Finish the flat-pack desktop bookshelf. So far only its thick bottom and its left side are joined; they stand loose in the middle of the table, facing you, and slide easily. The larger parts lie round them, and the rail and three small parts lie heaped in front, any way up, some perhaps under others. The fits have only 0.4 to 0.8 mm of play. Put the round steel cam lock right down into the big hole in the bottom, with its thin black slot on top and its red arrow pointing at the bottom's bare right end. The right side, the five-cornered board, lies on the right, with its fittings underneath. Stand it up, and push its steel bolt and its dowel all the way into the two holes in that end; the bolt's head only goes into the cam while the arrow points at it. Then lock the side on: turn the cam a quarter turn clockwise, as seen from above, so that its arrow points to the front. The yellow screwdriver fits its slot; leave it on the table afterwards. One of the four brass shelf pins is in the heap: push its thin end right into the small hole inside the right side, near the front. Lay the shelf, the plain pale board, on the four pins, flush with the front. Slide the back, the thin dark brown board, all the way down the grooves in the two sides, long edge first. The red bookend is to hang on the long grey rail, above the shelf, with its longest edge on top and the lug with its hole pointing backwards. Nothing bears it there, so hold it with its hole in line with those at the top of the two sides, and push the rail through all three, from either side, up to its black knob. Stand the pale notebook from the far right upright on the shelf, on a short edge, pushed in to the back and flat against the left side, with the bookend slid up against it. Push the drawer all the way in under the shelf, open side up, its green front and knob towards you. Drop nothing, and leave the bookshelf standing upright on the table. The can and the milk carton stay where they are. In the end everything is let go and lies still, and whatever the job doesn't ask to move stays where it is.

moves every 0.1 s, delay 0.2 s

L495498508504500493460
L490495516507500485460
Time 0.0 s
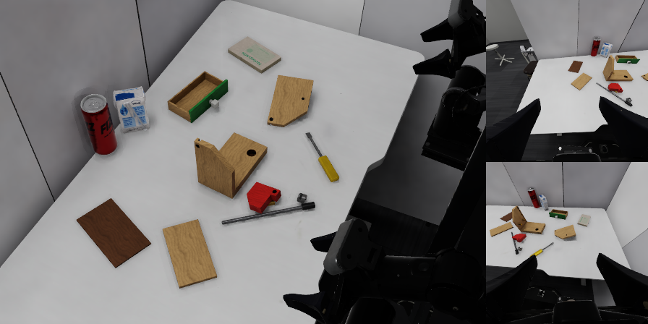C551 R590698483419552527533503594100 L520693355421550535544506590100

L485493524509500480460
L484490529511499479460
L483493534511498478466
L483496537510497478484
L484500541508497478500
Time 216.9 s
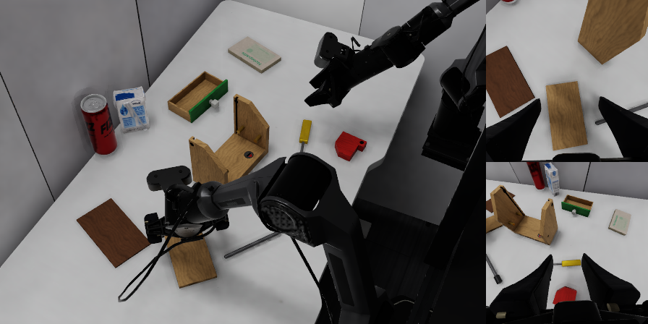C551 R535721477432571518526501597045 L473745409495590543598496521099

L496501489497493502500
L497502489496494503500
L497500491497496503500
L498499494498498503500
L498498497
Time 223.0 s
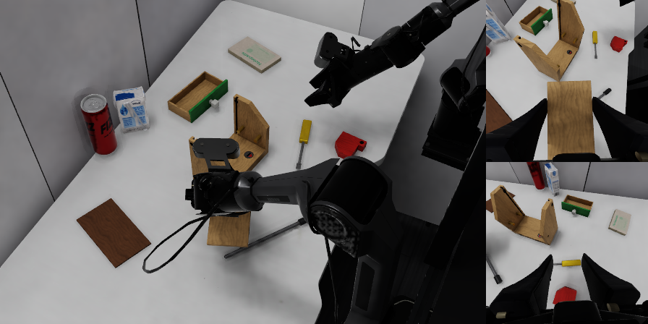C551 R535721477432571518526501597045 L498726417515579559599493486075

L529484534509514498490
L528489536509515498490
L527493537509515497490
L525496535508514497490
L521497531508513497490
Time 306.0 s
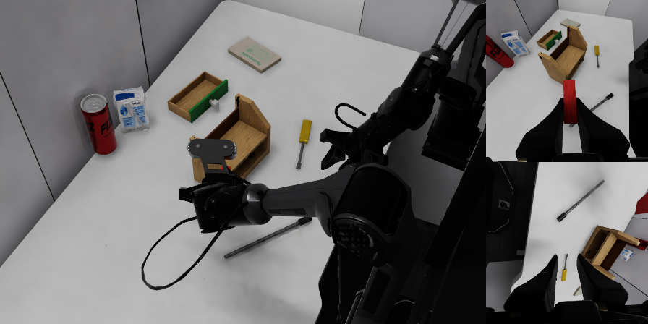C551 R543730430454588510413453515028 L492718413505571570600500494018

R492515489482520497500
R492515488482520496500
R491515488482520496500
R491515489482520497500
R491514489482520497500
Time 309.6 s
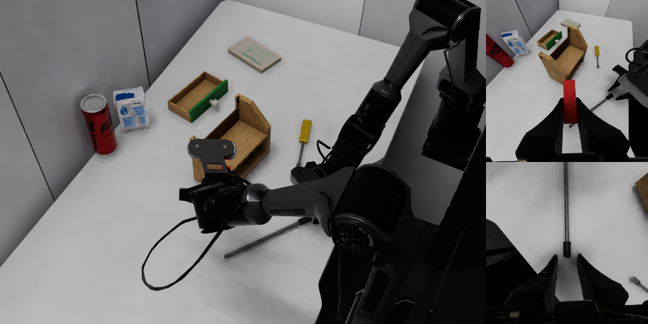C551 R534755420466592483454500589028 L492718413505571570600499494018

R493503495
R494501495
R495499497
R497499498
R497499498
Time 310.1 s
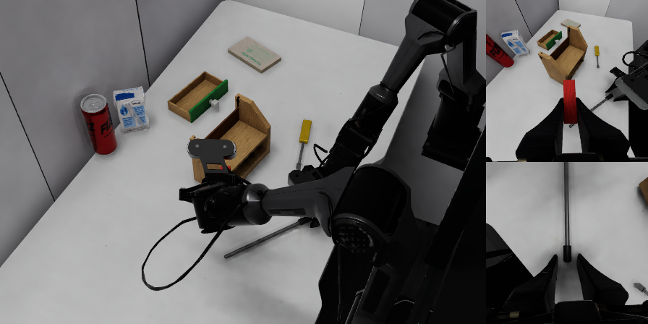C551 R533756419465592482454500589028 L492718413505571570600499494018

R497499498
R497499498
R498499499
hold
hold
hold
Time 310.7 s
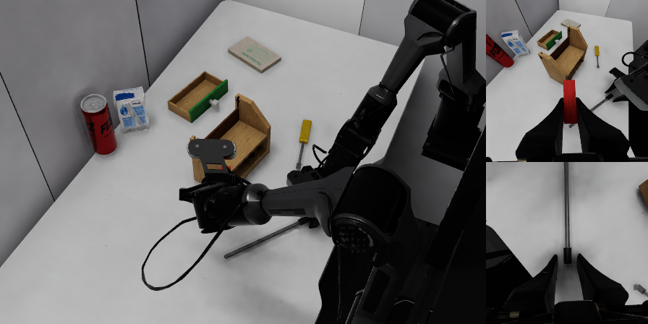C551 R532756419465592482454500589028 L492718413505571570600499494018

R500500500500501500471
R500500499500501500471
R501500500500500500487
R501500500501500500487
R500500500501499500487
hold
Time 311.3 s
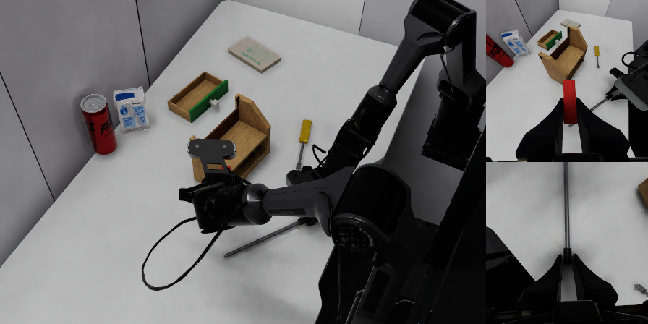C551 R532756419465592482455500589013 L492718413505571570600499494018

hold
hold
hold
R501495500
R501491500
R501491500
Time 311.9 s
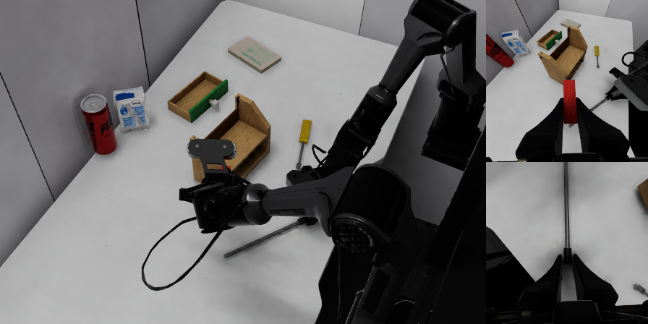C551 R532756419465592482454499589013 L492718413505571570600499494018

R501493500
R501494499
R500494499
R500494499
R500494499
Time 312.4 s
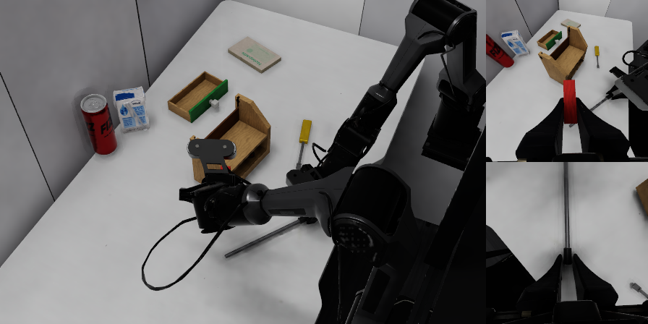C551 R532755420465592483454499589013 L492718413505571570600499494018

R500495499
R501498499
hold
hold
hold
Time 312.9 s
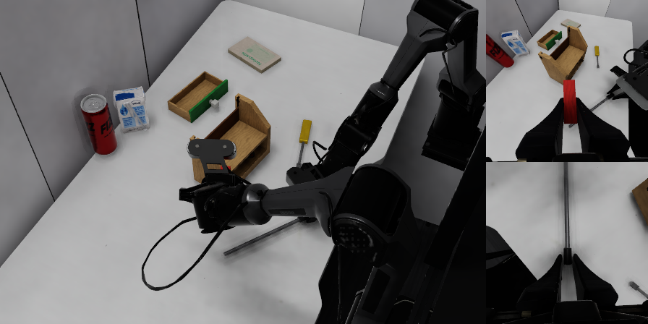C551 R532754419465592482454499589013 L492718413505571570600499494018

R502491500
R503481501
R517483505
R530489508500498500490
R536496509
R537498514501498500490
R535495517501497501490
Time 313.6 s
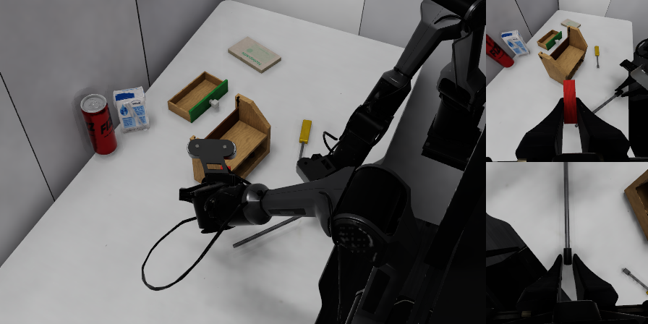C551 R540748421466592482454500589013 L492718413505571570600499494018

R535494519501496502490
R523496513500497502490
R520496516500497501490
R521494521501496501490
R526493527502495501490
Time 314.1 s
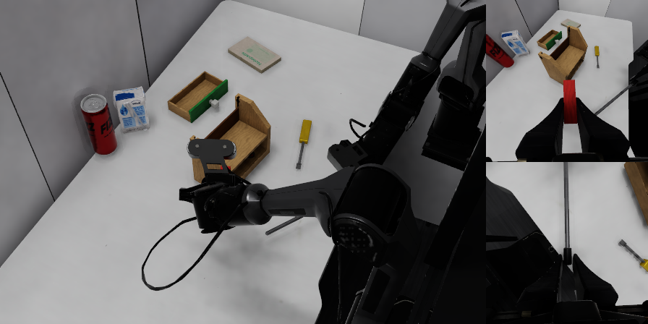C551 R553745429465592483452498587013 L492718413505571570600499494018

R520496521501496501490
R518496526502496500490
R518494531502496500490
R521492537503495500490
R517496527503496500490
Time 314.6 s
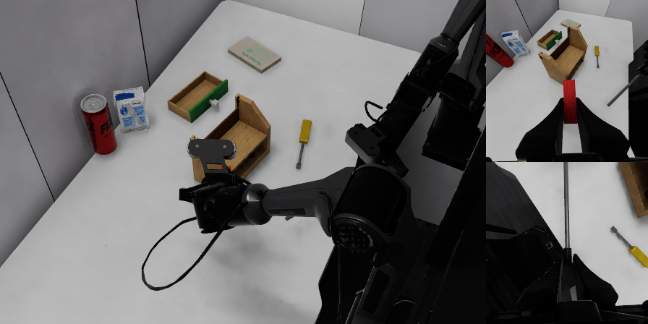C551 R562741440464591481445496583013 L492718413505571570600499494018

R515496529503496500490
R513493533503496500490
R515492539503494500490
R513496528503495499490
R511496529503495499490 L502499504500498500490
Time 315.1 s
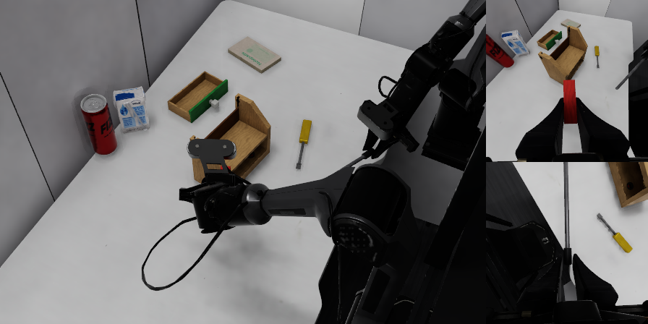C551 R567737452463591482441492581013 L492718413505571570600499494018

R509493534503495499490 L504497507499495500490
R509491540503493500490 L506496509499492499490
R508495528502494499490 L505496507499493500490
R505494527502494499490 L506496506498493500490
R502492532502495500490 L506496507498493500490
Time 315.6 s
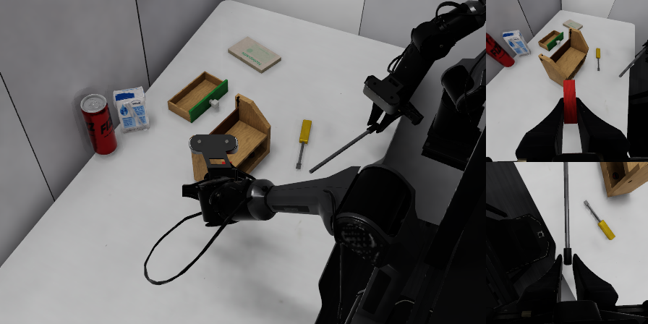C551 R571734466465592483436490576013 L493717416502572570600498499018

R500489539502493501490 L507495507497492500490
R499491528501494501490 L506497504498494501490
R496491527501493501490 L508497507497491501490
R494491532501495500490 L510496512496488500490
R492490539502494500490 L512494516496484500490
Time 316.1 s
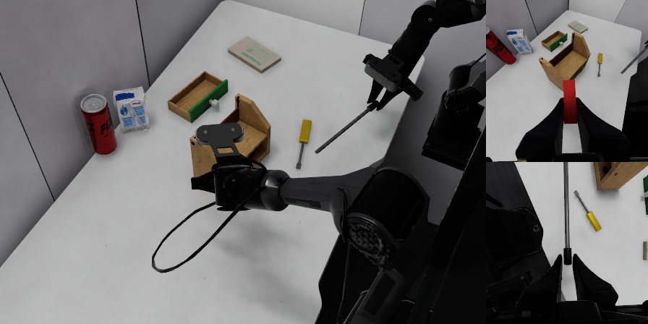C551 R571730479464592483432486572013 L496715420497573568600496508018

R494494527501495500490 L507495511497487501490
R492495526500495499490 L506494512498487502490
R488495530499496499490 L507494515498486502490
R484492537500496500490 L509492520499484501490
R489495526499497500490 L504491515500488502490
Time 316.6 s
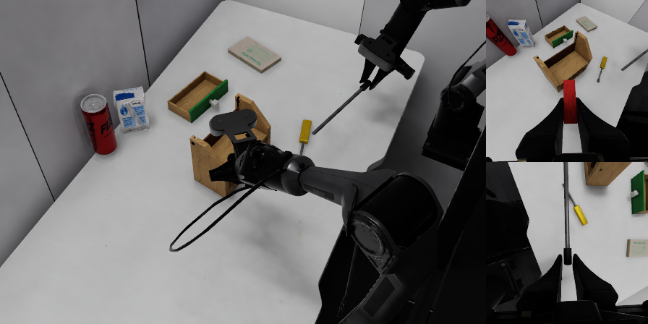C551 R567726493465592485427483567013 L502716426488578561596494526018

R486496524499497499490 L504494515500488502490
R482497526499496499490 L507497518499487502490
R477496532499496499490 L510499522499484501490
R485498524 L505499517500489502490
R482499522 L506501517500489501490
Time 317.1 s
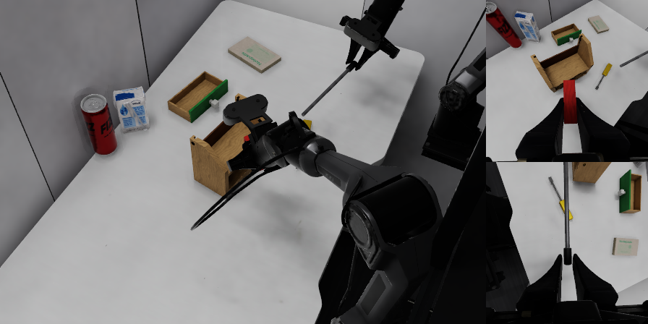C551 R560723505465592484424482562013 L507715432478581554589495544018

R477500522499498499490 L510504518498488501490
R471499527 L513506521498486500490
R479501519 L508503515499490501490
R478502517499498499490 L508505515499489501490
R474502517 L510507517498488500490
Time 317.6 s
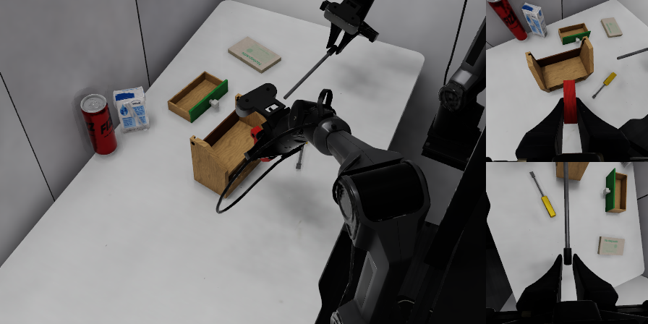C551 R549722516464592484423480561013 L511718439468583546579496561018

R469502520 L513509520497486500490
R477503515 L509506515498490500490
R479504508 L508508515498490501490
R480504503 L507509516498490501490
R480504502 L508510517498490501490
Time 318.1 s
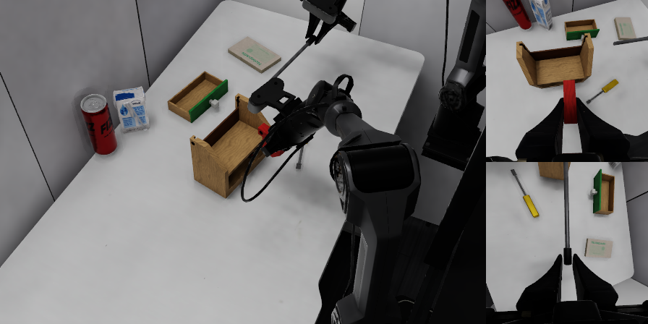C551 R539721522464592484422480560013 L515722445463585538568497573018

R485504501 L506507514499492501490
R490505497 L499503511500496502490
R494505494 L493499509
R495505493 L490497508
R496505494 L489497507
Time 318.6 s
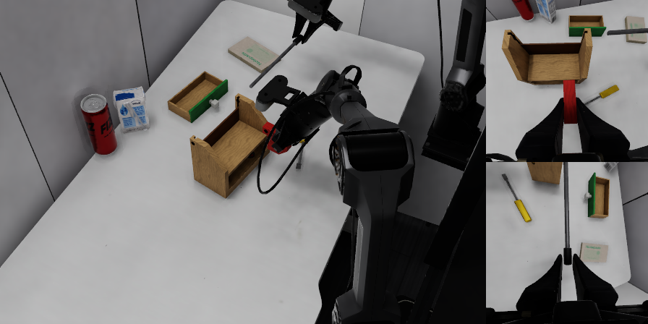C551 R532721522464592483422481559013 L518725451461586532560498580018

R495505495 L489498506
R495505496 L490498506
R495505496 L490498506
R497505498 L493498505
R498505500 L496498503
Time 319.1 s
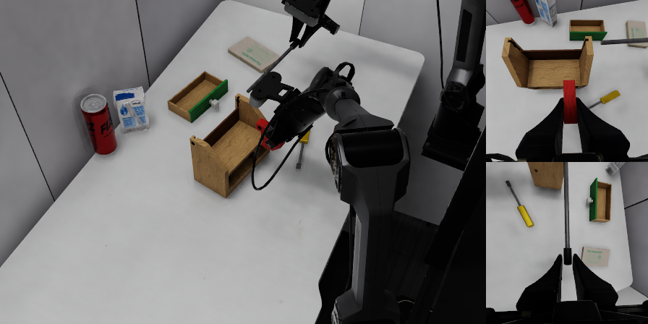C551 R530721518465592482421482559013 L514725453459586532560498580018

R499505502 L498498502
R500505503 L499498502
R500505503 L499498502
R499504503 L499499501
R499502502
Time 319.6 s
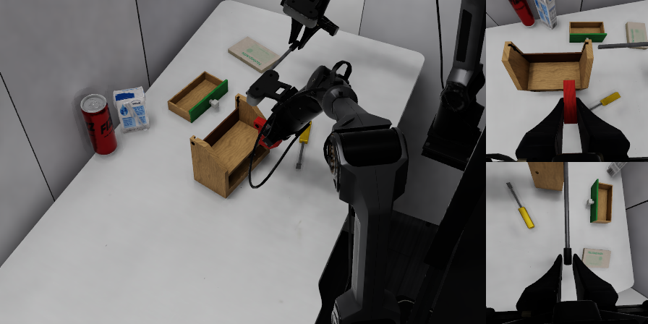C551 R530722518466592481421483559013 L513725454459585532560498580018

hold
hold
hold
hold
hold
hold
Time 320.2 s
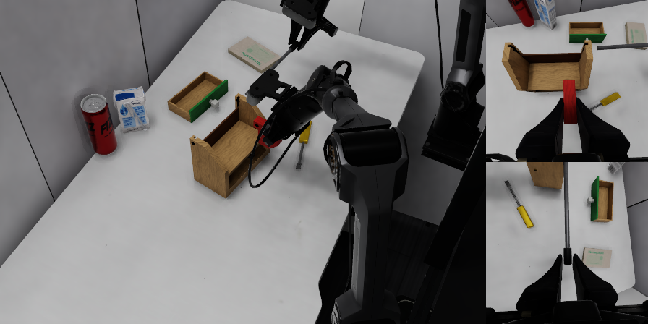C551 R530722518467592482422483560013 L513725454459585532560499580018

hold
L490501507
L481501514
L475501518
L477501517
L483501514
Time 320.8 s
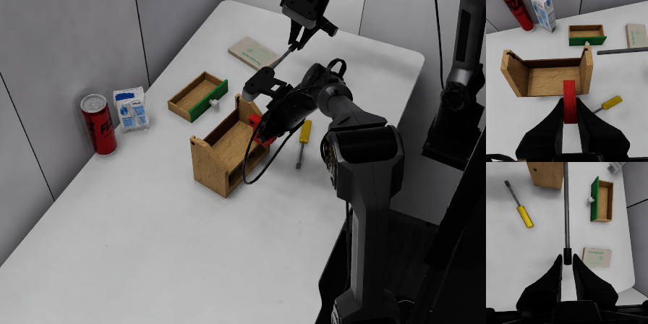C551 R530722518466592482422483560013 L508725457458585532561500579018

L488501512
L490501510
L491501509
L493500508
L496500506
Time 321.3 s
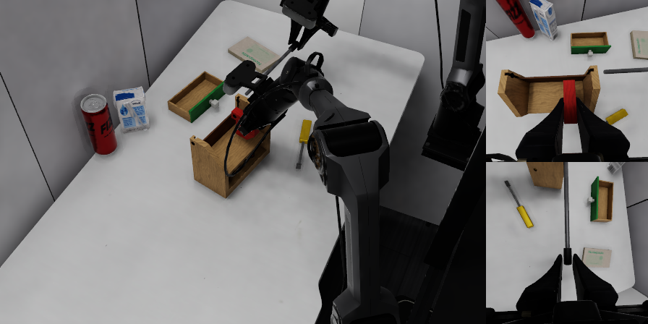C551 R530722518466592482422483560013 L501726462458585532561501579018

L497500505
L496500506
L495500506
L496500506
L498500504
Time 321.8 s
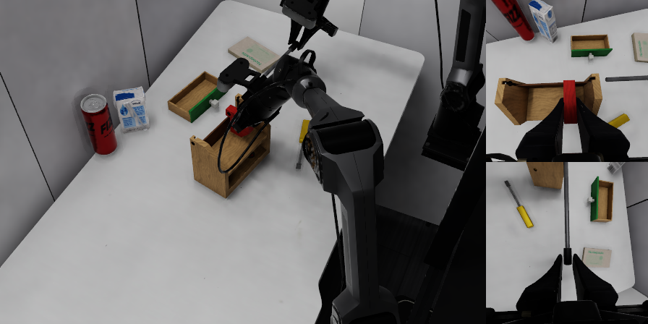C551 R530722518466592482422483560013 L498726464458585532561501579018

L500500503
L501499502
L502499501
L502499501
L502499501
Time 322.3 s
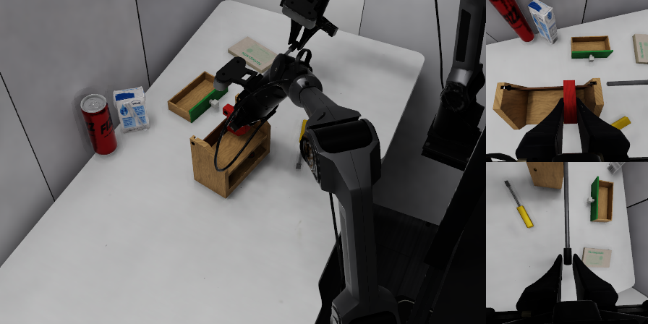C551 R530722518466592482422483560013 L497726464458585531561501579018

L502499501
L501499501
hold
hold
hold
